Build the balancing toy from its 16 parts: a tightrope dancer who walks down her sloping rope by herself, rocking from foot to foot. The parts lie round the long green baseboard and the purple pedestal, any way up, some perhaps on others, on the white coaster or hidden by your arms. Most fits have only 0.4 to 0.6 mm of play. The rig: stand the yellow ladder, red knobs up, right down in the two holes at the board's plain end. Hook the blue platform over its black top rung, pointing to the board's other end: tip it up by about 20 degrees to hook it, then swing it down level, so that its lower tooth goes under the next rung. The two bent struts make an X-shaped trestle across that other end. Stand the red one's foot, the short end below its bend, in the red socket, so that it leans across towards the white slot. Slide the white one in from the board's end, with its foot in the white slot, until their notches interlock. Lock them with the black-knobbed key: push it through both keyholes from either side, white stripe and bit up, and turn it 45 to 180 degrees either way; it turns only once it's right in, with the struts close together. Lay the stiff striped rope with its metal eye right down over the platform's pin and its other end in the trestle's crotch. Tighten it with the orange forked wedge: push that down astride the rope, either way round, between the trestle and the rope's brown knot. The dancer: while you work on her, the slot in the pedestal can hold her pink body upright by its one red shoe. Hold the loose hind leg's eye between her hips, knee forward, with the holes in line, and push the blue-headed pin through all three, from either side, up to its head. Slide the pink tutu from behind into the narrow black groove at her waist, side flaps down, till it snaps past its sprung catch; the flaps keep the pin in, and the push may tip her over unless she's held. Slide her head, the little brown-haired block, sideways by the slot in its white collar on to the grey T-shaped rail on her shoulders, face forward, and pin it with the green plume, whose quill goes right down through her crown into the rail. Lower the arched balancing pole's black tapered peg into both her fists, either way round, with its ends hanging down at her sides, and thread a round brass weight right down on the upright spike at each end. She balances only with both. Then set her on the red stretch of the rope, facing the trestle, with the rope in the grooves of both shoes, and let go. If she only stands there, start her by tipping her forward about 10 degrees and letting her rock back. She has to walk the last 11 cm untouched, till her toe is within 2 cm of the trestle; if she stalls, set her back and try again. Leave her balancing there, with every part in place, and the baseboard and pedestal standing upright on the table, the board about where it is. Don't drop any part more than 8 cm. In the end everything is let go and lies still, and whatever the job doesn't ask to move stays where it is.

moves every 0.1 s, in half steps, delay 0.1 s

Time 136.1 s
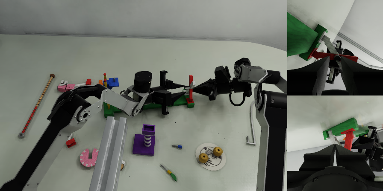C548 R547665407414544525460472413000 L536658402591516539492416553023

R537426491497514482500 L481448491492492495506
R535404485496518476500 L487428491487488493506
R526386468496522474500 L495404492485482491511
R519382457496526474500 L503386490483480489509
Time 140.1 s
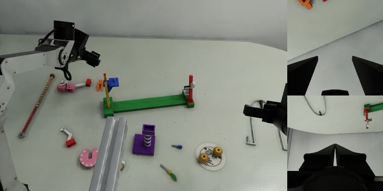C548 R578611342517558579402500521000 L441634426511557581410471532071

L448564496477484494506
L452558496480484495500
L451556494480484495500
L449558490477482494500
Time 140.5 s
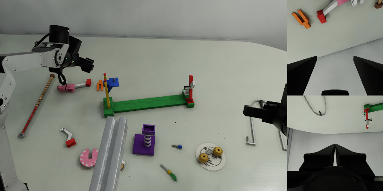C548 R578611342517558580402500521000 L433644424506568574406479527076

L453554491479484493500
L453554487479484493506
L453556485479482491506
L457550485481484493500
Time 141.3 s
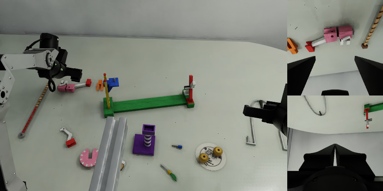C548 R578611342518558580402500521000 L419660419500582558401490513081

L485520493494494496500
L488516497496494498500
L490516495496494498500
L490518495494494498500
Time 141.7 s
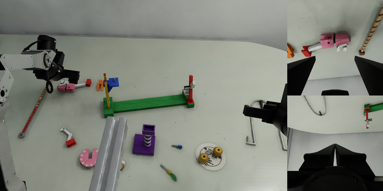C548 R578611342518558580402500521000 L417662417499584554401493510081

L487518493494494498500
L487518493494494498500
L490514495494496498500
L494510496
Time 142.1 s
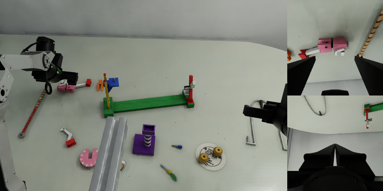C548 R578611342518558580402500521000 L415665416499586551400494508081

L498506500
L500504502
L500504502
L500504502
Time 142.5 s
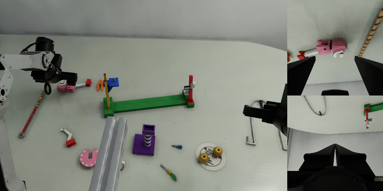C548 R578611342518558580402500521000 L414665416498586551400494507081

hold
hold
hold
hold
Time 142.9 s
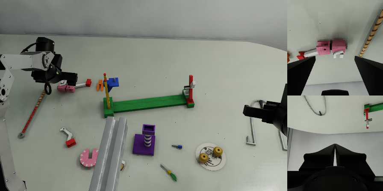C548 R578611342518558580402500521000 L414665416499586550400494507081

hold
L504512500
L506524500
L506522500
L506526498500500500500
L506522500
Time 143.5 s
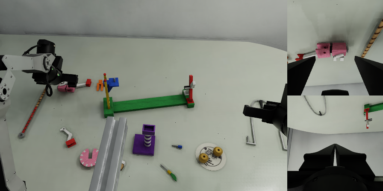C548 R578611342518558580402500521000 L414668417499586551400495506081

L506522498
L506522498
L506516498
L506516498
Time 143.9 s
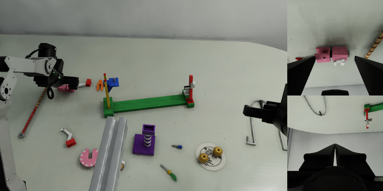C548 R578611342518558580402500521000 L414672416499586551400495506081

L504516498
L504516498
L504512498500502500460
L504508498500502500460
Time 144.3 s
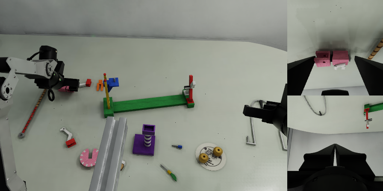C548 R578611342518558580402500521000 L414674416499586551400495506069

L504504500500502500460
L504504500500500500460
L504504500500500500460
L504504500
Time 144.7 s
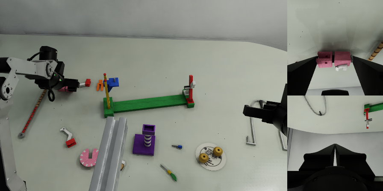C548 R578611342518558580402500521000 L414674416499586551400495506070

L504504498
L504502498
L502502498
L502502498
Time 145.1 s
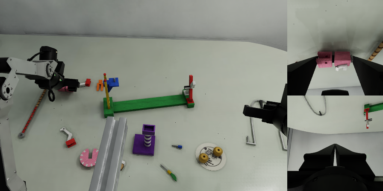C548 R578611342518558580402500521000 L415674417499586552400495506070

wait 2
L502488498
L502476500
L504454498502504502490
L504434500504506504490
L510406499511510507490
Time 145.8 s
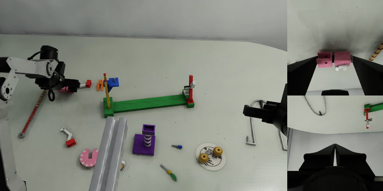C548 R578611342518558580402500521000 L416671414499588548400495508070

L516386497517514509490
L525370490521520513490
L531364482521524515490
L536358477521526515490
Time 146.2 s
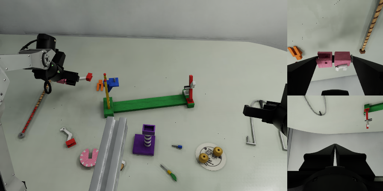C548 R578611342518558580402500521000 L420653411500584555403487521070

L536356475523526514490
L538356473523526514490
L538354473525526516490
L538360471525526516490
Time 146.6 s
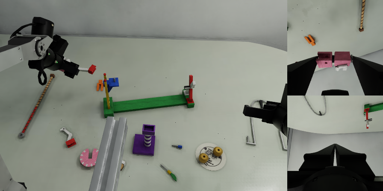C548 R578611342518558580402500521000 L427632406503578562410474536070

L540366469525526514490
L542390465527526514490
L545410463529524514490
L549442458529524516490
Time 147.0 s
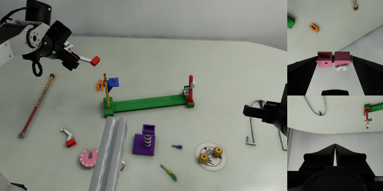C548 R578611342518558580402500521000 L435615400507569572421460547070

L553462456529524516490
L553480450529524516490
L554486450531524516490
L554490448531522514490
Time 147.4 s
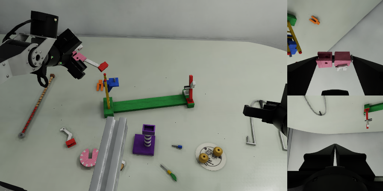C548 R578611342518558580402500521000 L444613393511557582435442549070

L556490448529522514490
L556490448529524514490
L558490448531524514490
L556492448531524514490
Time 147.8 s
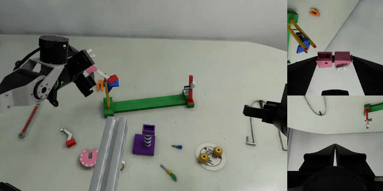C548 R578611342518558580402500521000 L454614384518543589449427546070

L556494448529524514490
L554494450529524514490
L556494450527524514490
L556496450527522512490
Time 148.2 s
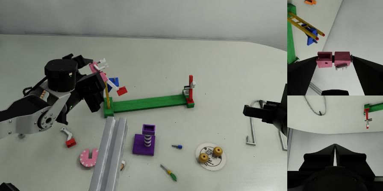C548 R578611342518558580402500521000 L464615376528529591466414538070

L556496450529524512490
L556500448527524514490
L554502450525522514490
L558502450527524514490
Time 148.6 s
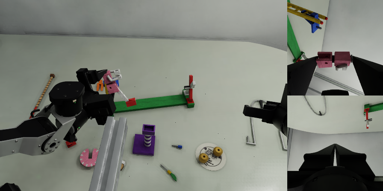C548 R578611342518558580402500521000 L474615367540516590480405526070

L556502450527524514490
L555510452523522514490
L549510456521520513490
L534506471515512509490
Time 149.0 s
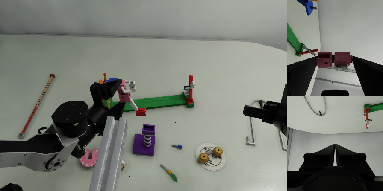C548 R578611342518558580402500521000 L484616358552505585492401510070

L526510478511510507490
L525508480510510505490
L523510480510510505490
L515506489506506504490
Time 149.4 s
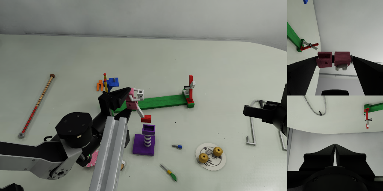C548 R578611342518558580402500521000 L489618354557501582497400504070

L512508493504504502490
L508506493506502502490
L508508493506504502490
L508506495
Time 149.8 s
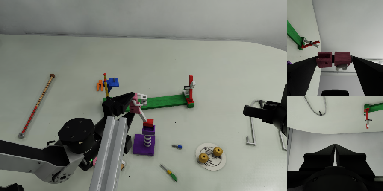C548 R578611342518558580402500521000 L490621353559500581499400501070

L504508498
L502508500
L500508502
hold
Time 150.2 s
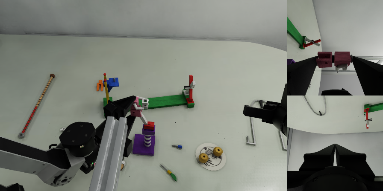C548 R578611342518558580402500521000 L491623352559500580499400501070

L500496502
L498492502
L498490502
L500490502
L500490502
L500492502
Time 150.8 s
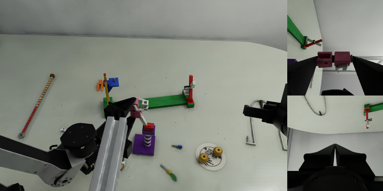C548 R578611342518558580402500521000 L491624352559500580499400501070

L500494502
L500494502
L500496502
hold
hold
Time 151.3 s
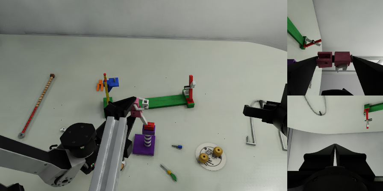C548 R578611342518558580402500521000 L491623352559500580499400500070

hold
L498502500500498500490
L496504502498496500490
L496504502498494500490
L496504500498494498490
L500506498
L500506496
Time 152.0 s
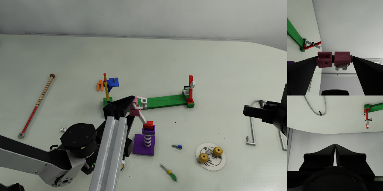C548 R578611342518558580402500521000 L490623353556499583499400500070

L500506500
L498506502
L500506502
L502506502
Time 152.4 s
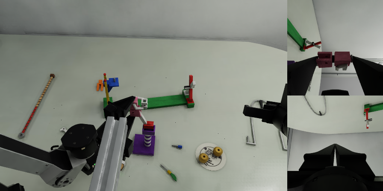C548 R578611342518558580402500521000 L490623353557499582499400500070

L502506500
L502504496
L500504494
L497504492
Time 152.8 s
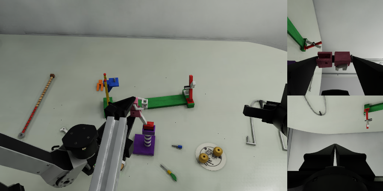C548 R578611342518558580402500521000 L490624353556500583499400500070

L496506498
L494506502
L496504506
L498506506
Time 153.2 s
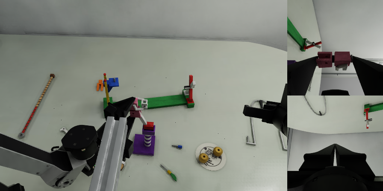C548 R578611342518558580402500521000 L490624353556499583498400500070

L502506502
L504508498
L502508496
L501508492
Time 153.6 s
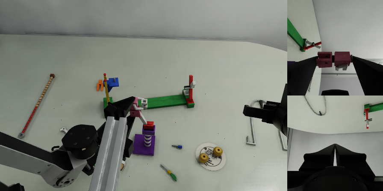C548 R578611342518558580402500521000 L490624353556499583498400500070

L498508494
L496508496
L496508502
L496510506
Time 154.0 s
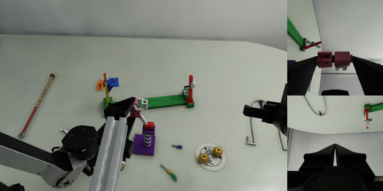C548 R578611342518558580402500521000 L490624353556499583498400500070

L498510502
L500510498
L500510498
L500510498
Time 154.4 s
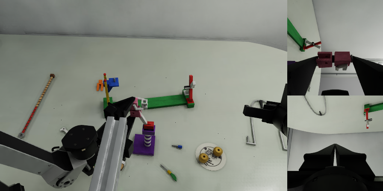C548 R578611342518558580402500521000 L490624353556498583497400500070

L500510498
L500510498
L500510498
L500508498
L500508498
